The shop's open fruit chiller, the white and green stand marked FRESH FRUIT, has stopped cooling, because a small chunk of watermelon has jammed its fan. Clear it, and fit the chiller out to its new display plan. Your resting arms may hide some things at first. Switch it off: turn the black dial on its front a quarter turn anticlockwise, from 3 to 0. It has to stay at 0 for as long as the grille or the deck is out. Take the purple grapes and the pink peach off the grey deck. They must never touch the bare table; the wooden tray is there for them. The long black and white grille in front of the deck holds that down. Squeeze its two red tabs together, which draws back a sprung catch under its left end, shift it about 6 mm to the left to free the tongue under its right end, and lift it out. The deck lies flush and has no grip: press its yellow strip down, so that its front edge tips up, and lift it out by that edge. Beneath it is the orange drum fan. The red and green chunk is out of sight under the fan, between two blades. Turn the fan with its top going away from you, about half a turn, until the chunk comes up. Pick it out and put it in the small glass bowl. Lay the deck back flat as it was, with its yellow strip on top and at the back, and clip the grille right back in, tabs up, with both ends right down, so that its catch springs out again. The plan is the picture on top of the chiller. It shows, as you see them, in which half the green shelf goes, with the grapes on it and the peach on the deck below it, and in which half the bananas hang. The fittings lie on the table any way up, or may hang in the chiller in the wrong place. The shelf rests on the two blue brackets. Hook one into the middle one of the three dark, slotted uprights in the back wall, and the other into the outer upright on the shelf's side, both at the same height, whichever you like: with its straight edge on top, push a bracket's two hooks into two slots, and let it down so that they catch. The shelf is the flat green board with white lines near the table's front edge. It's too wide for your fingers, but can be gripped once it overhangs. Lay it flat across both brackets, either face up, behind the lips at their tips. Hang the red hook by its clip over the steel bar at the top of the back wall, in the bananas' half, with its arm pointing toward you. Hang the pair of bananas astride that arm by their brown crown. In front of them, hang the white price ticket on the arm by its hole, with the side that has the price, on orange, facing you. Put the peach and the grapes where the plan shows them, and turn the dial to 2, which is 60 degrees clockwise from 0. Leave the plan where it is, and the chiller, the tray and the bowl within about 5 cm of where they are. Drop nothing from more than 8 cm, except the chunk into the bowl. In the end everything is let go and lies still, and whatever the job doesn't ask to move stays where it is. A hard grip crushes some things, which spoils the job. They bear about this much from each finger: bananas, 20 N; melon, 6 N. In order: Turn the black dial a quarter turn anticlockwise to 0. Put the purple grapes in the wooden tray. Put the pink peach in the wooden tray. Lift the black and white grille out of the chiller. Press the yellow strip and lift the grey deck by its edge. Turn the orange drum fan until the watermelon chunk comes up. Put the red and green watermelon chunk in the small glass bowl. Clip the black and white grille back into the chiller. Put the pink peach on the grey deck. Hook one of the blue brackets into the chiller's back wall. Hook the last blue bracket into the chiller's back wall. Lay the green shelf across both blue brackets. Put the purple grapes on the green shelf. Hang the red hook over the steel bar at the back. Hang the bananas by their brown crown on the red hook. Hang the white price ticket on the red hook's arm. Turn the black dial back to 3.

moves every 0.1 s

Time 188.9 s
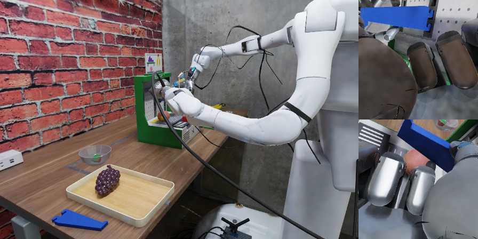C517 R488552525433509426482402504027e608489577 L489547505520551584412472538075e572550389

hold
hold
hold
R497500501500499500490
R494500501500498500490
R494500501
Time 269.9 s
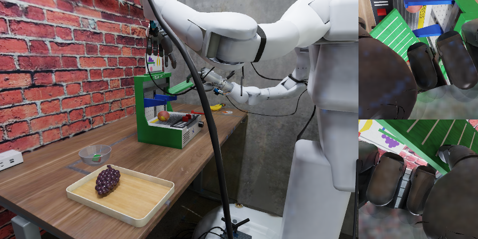C517 R511536509405530492531595496004e659545550 L489513474513599507456499590072e529496374

hold
hold
R492503499500507500499
R483506497500514500499
R479509492499516500499
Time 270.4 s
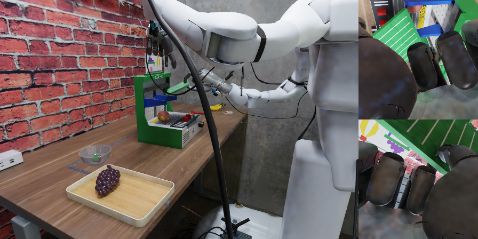C517 R508536510405530502530595494004e657548545 L489513474513599507456499590072e529496374

R479509492499516500499
R481509493500515500499
R483508494500513499499
R486507496499511499499
R492504497499506500499
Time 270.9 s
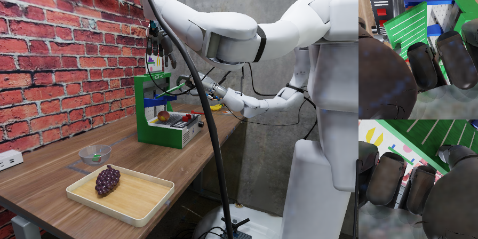C517 R499539507408530526527595485004e645556525 L489513474513599507456499590072e529496374

R493504497500504500499
R493504499501505500499
R492503498500506500499
R493504498500506499499
R493504498500505499499
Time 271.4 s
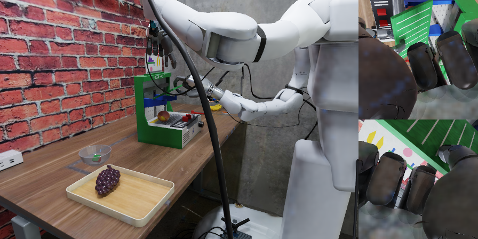C517 R496541506411530534526595483004e640557517 L489513474513599507456499590072e529496374

R493504498500505500499
R495503499500503500499
R498503498
R500502500
R500502500
R500502500
R500502500
R500502500
R500502500
R500502500
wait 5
R493498502499502502499
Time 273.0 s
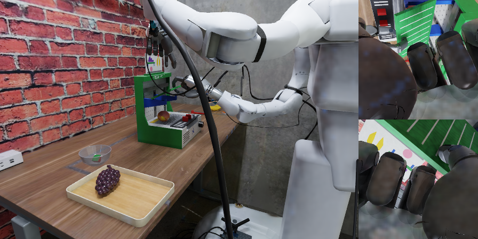C517 R494541506412529538524595482004e637556514 L489513474513599507456499590073e529496374

R485494503497503504499
R481494506498502503499
R482494509
R488494508
R490494506
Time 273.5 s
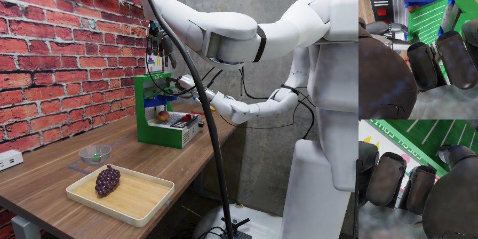C517 R487541508412529539522595480004e630555511 L489513474513599507456499590073e529496374

R491495505
R491495506
R494495504
R494496504
R494497504
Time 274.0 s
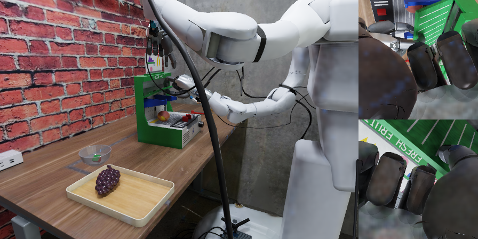C517 R484541510412528539522596480004e627554511 L489513474513599507456499590073e529496374

R493497504
R496498503
R499499502
R500499502
R500499502
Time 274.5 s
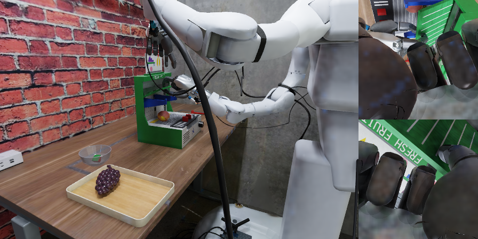C517 R482541510412528539521596480004e626554511 L489513474513599507456499590073e529496374

R500499502
R500499502
R500498502
R500499502
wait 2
R501500502500500500517
R502501503500500500517
R504505503500500500525
R505507500500500500518
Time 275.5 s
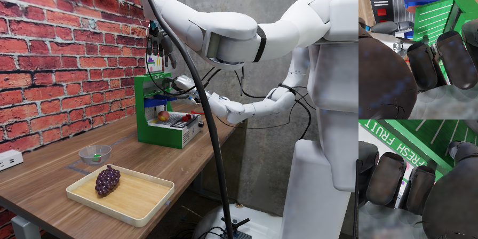C517 R483542512412528539521596480027e627554511 L489513474513599507456499590073e529496374

R504507499500500500509
R502508499
R502508499500499500507
R502508498500499500507
R501507498
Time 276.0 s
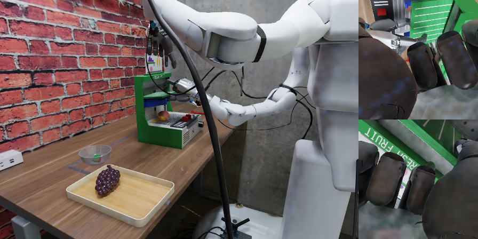C517 R484546512412528539521596479037e628554511 L489513474513599507456499590073e529496374

R500507498
R500506498
R500506497
R500506497
R500507497
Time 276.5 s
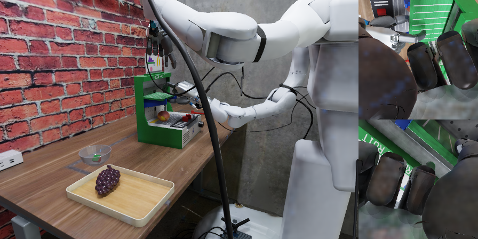C517 R484549512412528539521596479037e628554510 L489513474513599507456499590073e529496374

R507505495
R514502492
R516500489
R514500488
R512500490
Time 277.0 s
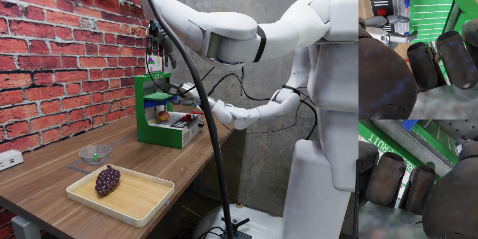C517 R489550511412528539521596479037e632555509 L489513474513599507456499590073e529496374

R508500493
R506500493
R506499493
R508499492
R508499492
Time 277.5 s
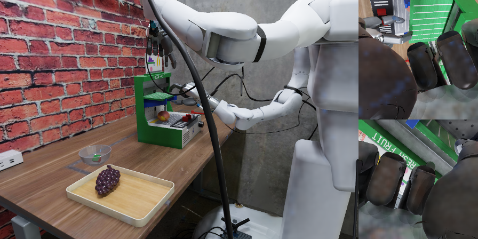C517 R493550509412528539521596479037e635556509 L489513474513599507456499590073e529496374

R508500492
R505500493
R503500495
R501499496
R501499495
R501499495
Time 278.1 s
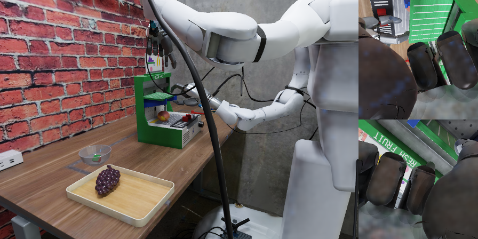C517 R494550508412528539521596479037e636556509 L489513474513599507456499590073e529496374

R501499495
R500499497
hold
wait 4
R508501512496501498496 L490510499499496504500
R516502523491502496500 L479521497497493507500
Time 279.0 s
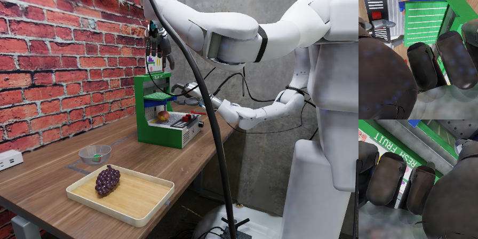C517 R496550510413531538523594476037e638557510 L485515474508599507453498588073e530496373

R521503531489504495500 L477527496496492507500
R514501520493503497500 L487517498497495504500
R514501520492502497500 L489517495497494503510
R517503527490503495500 L483523491497491504510
R521502534489504495500 L481528489496489504505
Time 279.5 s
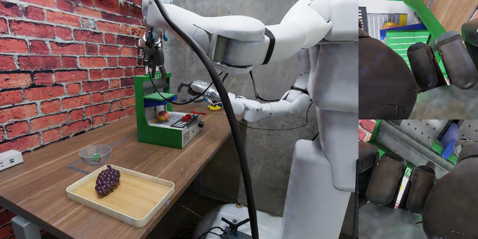C517 R504552522418544536529587459036e648557515 L476526471499600501441498581081e533498370

R520502533489504496500 L484529486496489503500
R520503533489504495500 L487527485496489502500
R519503533489504495500 L487527483496488502500
R518502534489504495500 L489525483497488501507e511512493
R518503535489505495500 L491525481497488500507e511514494
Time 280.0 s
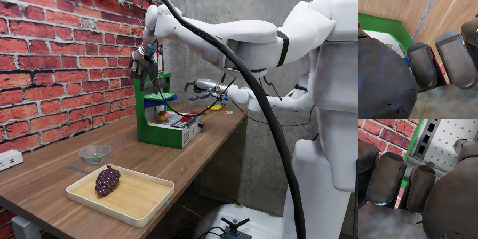C517 R514554537425558531533574441036e657556520 L467538463495600494425500566085e538501365

R518502534489505496500 L493525482497488499500
R518502534489505496500 L494524481497488499500
R517503536489505496500 L495522479497488499500
R517502536489505496500 L495521479497488500500e509512496
R517503536489505495500 L496520478497488499500e509515498
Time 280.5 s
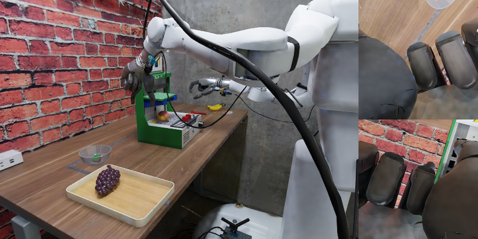C517 R522556553432570523534557425036e662555526 L463548452497599488412503548087e542504362

R516502537489505495500 L499520480498488498500
R515502537490505496500 L498519479498488498500
R515502538490505496500 L499518478497488498500
R516503538489505496500 L498517476497487498500
R515502538490506496500 L499516477498487499500e508512499
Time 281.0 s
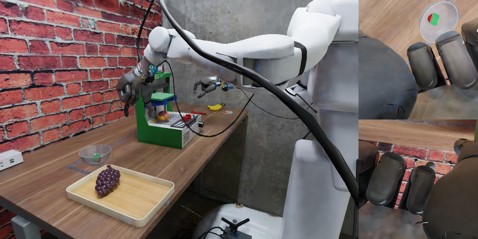C517 R529559568439578513533540414036e664553531 L462556442502599484405507529087e545507361

R514502538490506496500 L500516476498488499500e509513499
R513502538489505496500 L503516478499488497500
R513501540490505497500 L502515476499488498500
R513501541490506497500 L501513476499487498500
R513503540490506496500 L502513474498487498500
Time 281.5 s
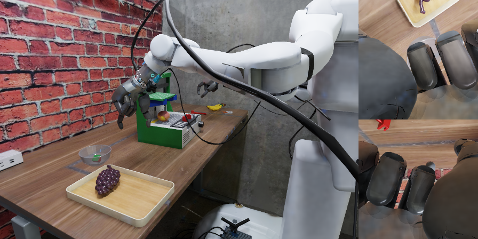C517 R536562586447585501527518405036e662550539 L461564428509598482401510504087e549511360

R513503541490506496500 L502512475498488498500
R508500527494504498500 L503508485499493499500
R508500527494504498500 L502506484500492499500e506507499
R510505530491504496500 L502507478500489499500e507508499
R512505540490505495500 L503510474500488498500
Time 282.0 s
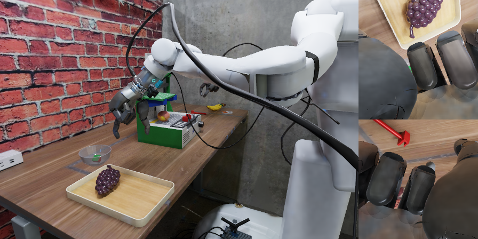C517 R542565600453588490522501402036e659547546 L462567418514598483402512487087e551513359

R507500527494503498500 L503508483500493499500
R507501527494503498500 L501503494
R510506531491504496500
R512505538491505496500
R507500527495504498500
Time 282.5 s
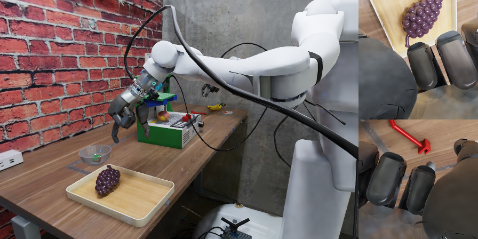C517 R546568613458589481516486402036e655543553 L462569415516597483402513483087e552514358

R506501521496503498500
R506503518495502498500
R506502519495502498500
R505501516496502499500
R503500513496502499500
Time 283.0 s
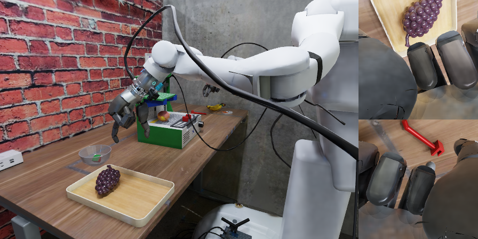C517 R549570620460588475513478403036e652540557 L462569415515597484402512483087e552514358

R503501511497502499500
R502500510498501499500
R502501509498501499500
R503500509498501500500
R502500508497501500500
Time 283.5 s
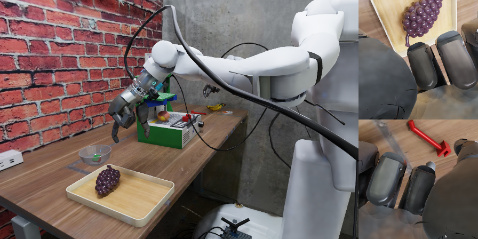C517 R550571624462588472511475404036e651538560 L462569415515597484402512483087e552514358

R502500506
R500498504e501496505
R500498502
hold
hold
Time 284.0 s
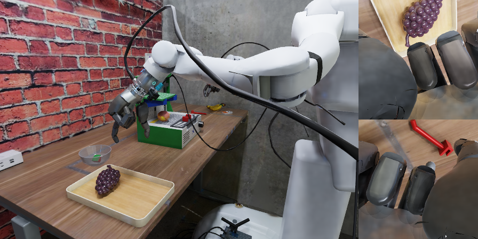C517 R550570625462588471511473404036e651537561 L462569415515597484402512483087e552514358

hold
L491507495494501504500
L482513490489503508500
L481518489488505509500
L481519488487505509500
L481520487487504509500
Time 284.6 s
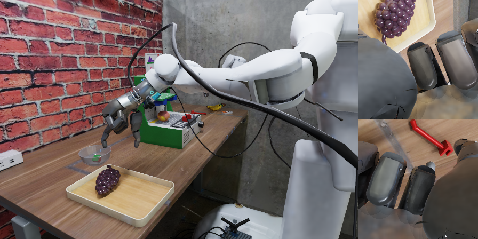C517 R550570625461588471510473404036e651537561 L454573411500594467401495487087e551515360

L481521489488504509500
L490515494493503504500
L493514494493502504500
L488511492491503507500
L492515494492503505500
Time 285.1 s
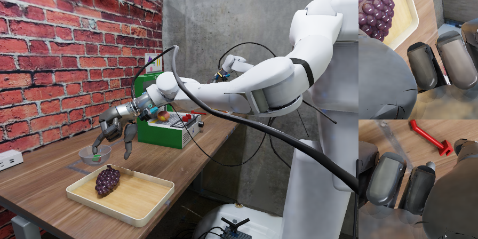C517 R550570625461588471510473404036e651537561 L446580406484586451402479496087e551519363

L496515496496501501500
L497513497
L497510497
L498509497
L499509497
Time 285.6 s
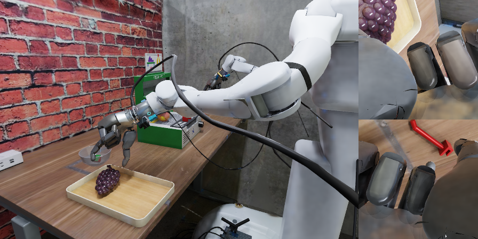C517 R550570625461588471510473404036e651537561 L444585405483585450402479496087e551521364

L499509497
L499509497
L500508497
L501505498
L501503499
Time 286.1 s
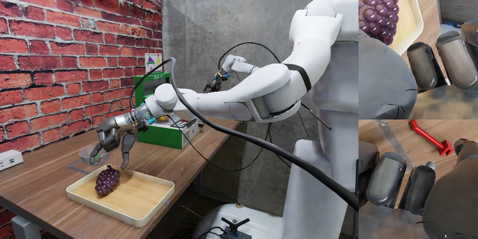C517 R550570625461588471510473404036e651537561 L444587405483585450402479496087e551522365

L501503499
L501503499
L501502499
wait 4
L499511498
L499521496
L500527495
L500527494
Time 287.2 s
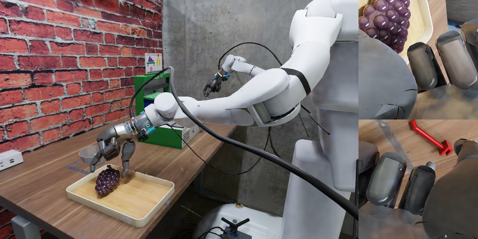C517 R550570625461588471510473404036e651537561 L443596403483585450402479497087e552525366

L499516496500500501460
L500506498500500501460
L500500499500500500460
L500499499500500500460
L500499499500500500460
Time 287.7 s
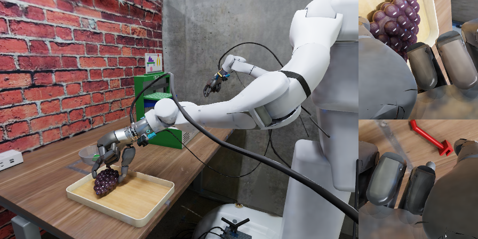C517 R550570625461588471510473404036e651537561 L443599403483585450402479497066e553526367

L500499500500500500460
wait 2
L499488500
L499477500
L497469500
L498469500
